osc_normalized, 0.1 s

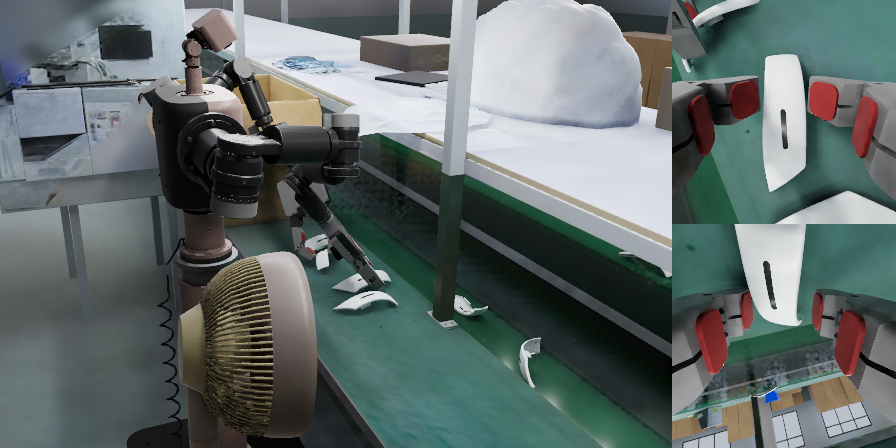R 465 -35 33, 61 18 -78, 5 96 26, 73. L 384 147 35, 10 -55 -83, -73 53 -44, 26. Camera -322 -1718 867, 35 87 -34, 93 -37 0

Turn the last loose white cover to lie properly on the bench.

[-0.009, -0.008, 0.047, 0.000, 0.000, 0.000, -0.38, -0.004, -0.003, -0.001, 0.000, 0.000, 0.000, 0.79]
